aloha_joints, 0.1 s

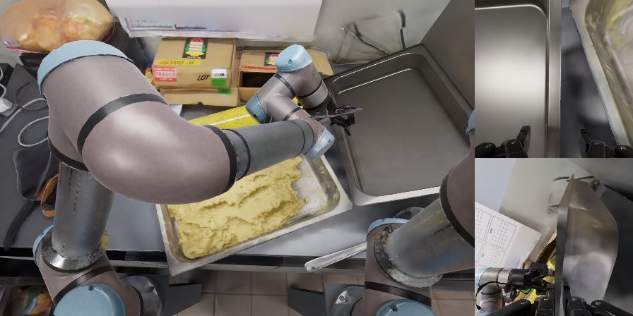R joints -14 -102 133 -54 -46 84, 280 -475 231, 83 48 -29, -4 -46 -88, 11. L joints 42 -52 90 -150 -123 -56, 490 -272 100, -19 -59 -78, -10 81 -58, 57. Camera 81 2 769, 43 4 -90, 4 -100 -3
[0.731, -0.904, 1.573, -2.614, -2.141, -0.978, 0.65, -0.245, -1.782, 2.314, -0.939, -0.804, 1.474, 0.13]

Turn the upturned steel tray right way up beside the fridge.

[0.725, -0.892, 1.568, -2.625, -2.138, -0.986, 0.64, -0.245, -1.782, 2.314, -0.939, -0.804, 1.474, 0.00]
